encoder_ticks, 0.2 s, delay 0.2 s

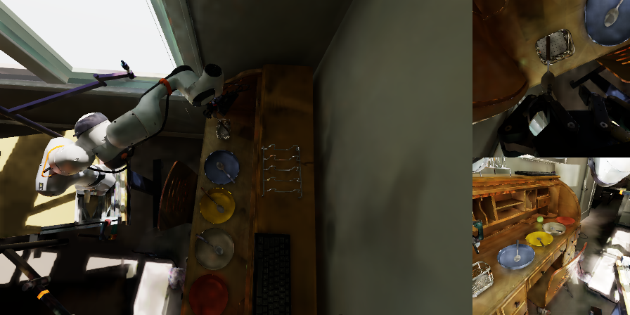R joints -9 52 48 -64 -33 97 -110, 680 248 228, -11 2 -99, -62 -79 5, 50. Camera 739 -320 1270, 3 28 -96, 99 -13 0
1949,2639,2590,1317,1678,3155,802,50

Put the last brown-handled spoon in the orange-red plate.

2019,2712,2579,1457,1682,3095,788,50
